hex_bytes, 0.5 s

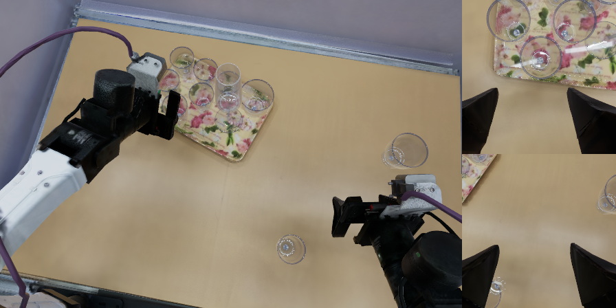R 240 549 51, -3 52 85, 100 1 3, 83. L -164 625 258, 27 69 67, 93 0 -37, 82. Camera 757, 0 97 24, 100 0 0

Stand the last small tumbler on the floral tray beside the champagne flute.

68B6D27A874389684C0196DF6534FB8CE8C974F00B
